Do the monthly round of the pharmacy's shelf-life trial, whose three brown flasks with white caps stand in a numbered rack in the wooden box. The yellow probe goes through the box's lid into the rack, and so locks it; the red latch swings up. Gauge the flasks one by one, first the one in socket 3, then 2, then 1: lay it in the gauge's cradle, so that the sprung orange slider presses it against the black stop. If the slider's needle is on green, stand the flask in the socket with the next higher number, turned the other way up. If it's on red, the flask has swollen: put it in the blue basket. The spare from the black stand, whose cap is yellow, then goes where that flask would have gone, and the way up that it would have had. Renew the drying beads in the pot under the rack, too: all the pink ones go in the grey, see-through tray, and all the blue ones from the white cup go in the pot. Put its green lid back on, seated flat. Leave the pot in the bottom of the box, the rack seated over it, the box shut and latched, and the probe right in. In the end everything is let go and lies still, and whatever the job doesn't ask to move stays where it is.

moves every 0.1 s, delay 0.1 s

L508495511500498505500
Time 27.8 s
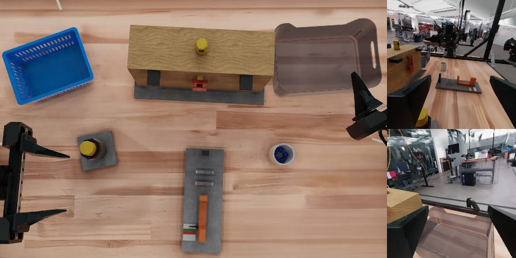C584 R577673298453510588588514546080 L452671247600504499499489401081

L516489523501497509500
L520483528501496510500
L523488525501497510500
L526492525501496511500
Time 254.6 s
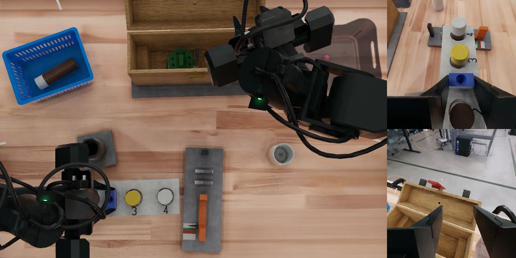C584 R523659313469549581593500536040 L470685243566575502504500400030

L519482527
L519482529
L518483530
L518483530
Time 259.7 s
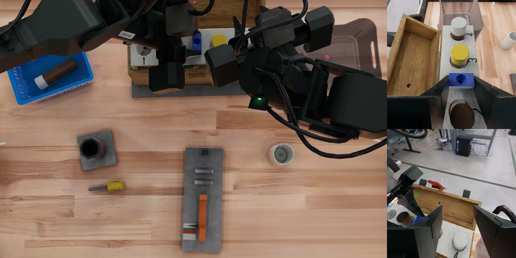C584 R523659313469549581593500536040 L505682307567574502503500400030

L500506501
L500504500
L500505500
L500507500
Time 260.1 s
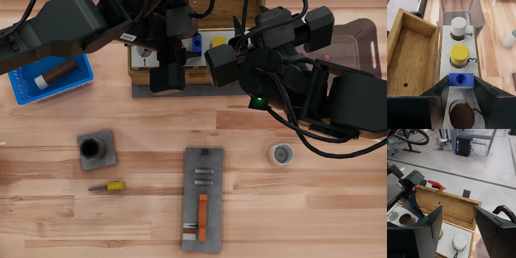C584 R523659313469549581593500536040 L505683307567574502503500400030

L500507500
L500506500
L500505500
L500503500501500500517
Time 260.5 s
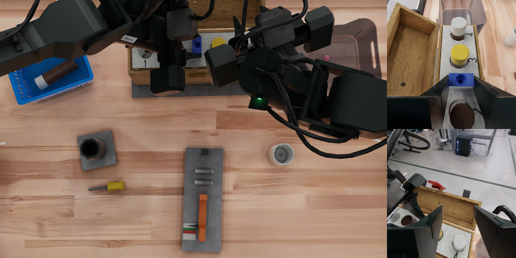C584 R523659313469549581593500536040 L505686307567574502503500400030

L500501500501500500517
L500501500500500501515
L499502500
L499503500
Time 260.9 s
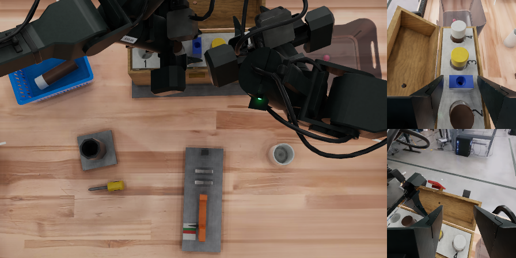C584 R523659313469549581593500536040 L505685307567574502503500400045

L499503500
L499502500
hold
hold
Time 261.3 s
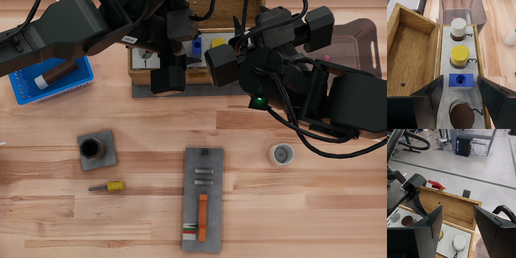C584 R523659313469549581593500536040 L505686307567574502503500400045

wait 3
L497482500
L494464499
L482470493499499504500
L471489487496497510500
L468500484495497512500
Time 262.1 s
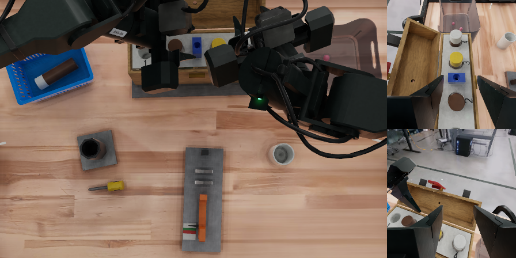C584 R523659313469549581593500536040 L498676305562578501505498400045

L468503484496497511500
L468506484496497510500
L467510484496497511500
L468512484496497510492
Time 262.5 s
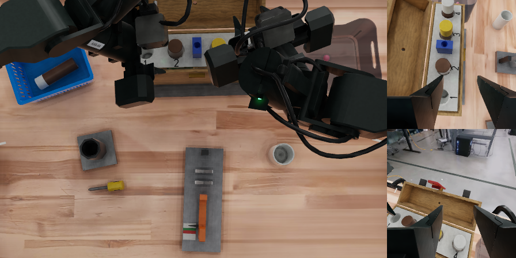C584 R523659313469549581593500536040 L486678298549587499509493401045

L468514484497497510492
L469515483497497510495
L481509490498498506500
L481510490497498506500
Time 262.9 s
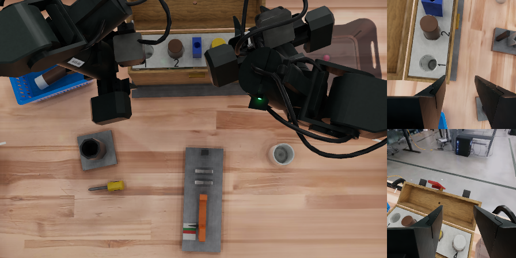C584 R523659313469549582593500536040 L474683292538592497514491401038

L475513487497498507500
L469517484496498509500
L481510491498498506500
L481509490498498506500
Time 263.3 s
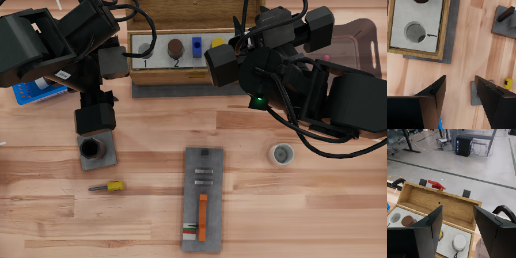C584 R523659313469549581593500536040 L465687288529595494518488402038

L475512487498498507500
L471516485497498509500
L481510490498499506500
L485507492498499504500
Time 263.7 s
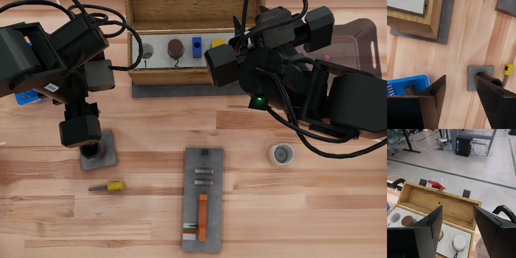C584 R523659313469549581593500536040 L456692283520598491521487403038

L485506492498498504500
L485506492498498505500
L487505494499499504500
L490504495499500503500
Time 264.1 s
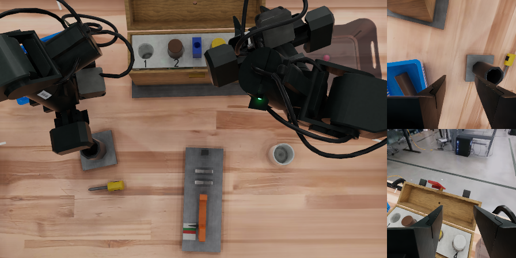C584 R523659313469549582593500536040 L451694280515598490524486404038

L492504496499500502500
L494503497499499502500
L495502497
L495502497
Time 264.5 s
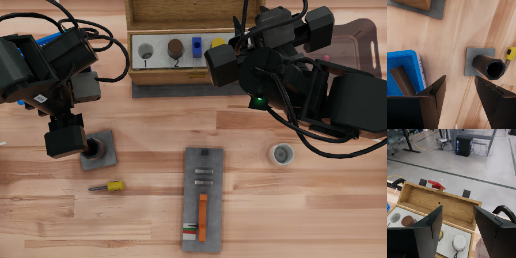C584 R523659313469549582593500536040 L448695279513599489525486404038

L495502498500500501500
L495502498499500502500
L497501498
L498501498
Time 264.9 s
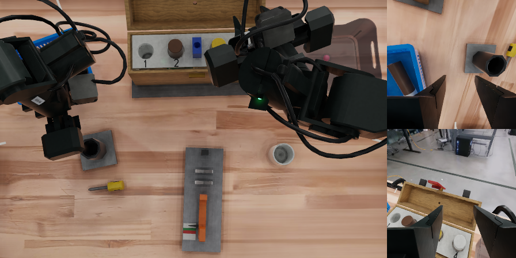C584 R523659313469549581593500536040 L446695278511599488525485404038

hold
hold
hold
R499500502
R494499505500503500500
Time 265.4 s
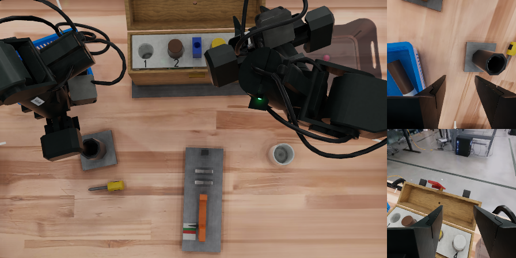C584 R523659314469549582594500535040 L446695278511599488525485404038

R486499509500506500500
R480500512500509500500
R477501515500511501500
R476504516501512501500
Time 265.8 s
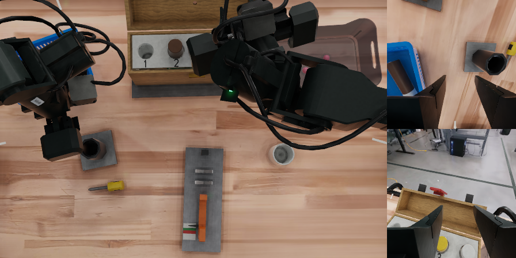C584 R516659318478549585597499525040 L446695277511599488525485404038

R475505516502512501500
R476508516502512501500
R479509513502511501500
R483509511503509501500
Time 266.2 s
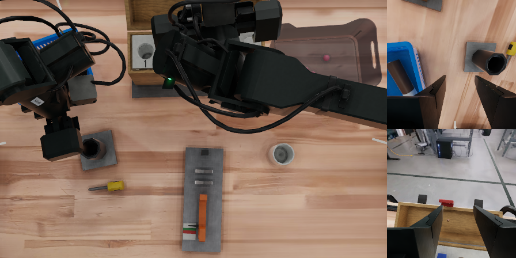C584 R507663324492546588600500509040 L446695277511599488525485404038

R488508508503507501500
R493505505502504501500
R497502502
hold
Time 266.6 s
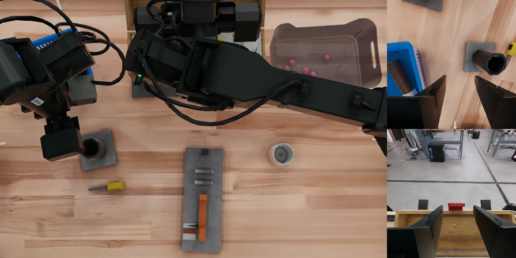C584 R503665326498543590600500502040 L446695277511599488525485404038

hold
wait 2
R500502502
R499504504
R499505506
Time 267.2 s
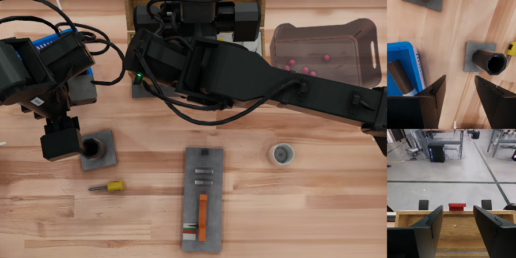C584 R503666327498543590600501502040 L446695277511599488525485404038

R500505505
R500504504
R500504504
R500503504
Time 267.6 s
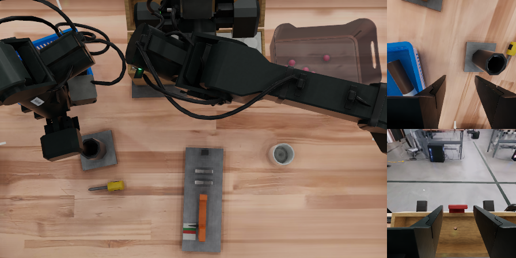C584 R503667329498543590600501502040 L446695277511599488525485404038

R500503503
R500502503
R500503503
R500503503
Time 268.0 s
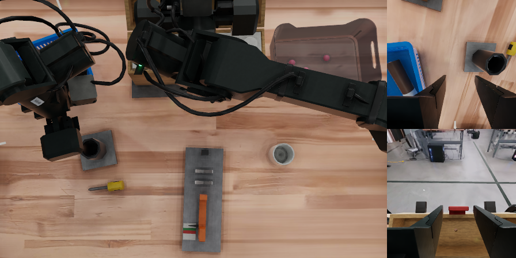C584 R503668330498543590600501502040 L446695277511599488525485404038

R500503503
R500503503
R500503503
R499503503
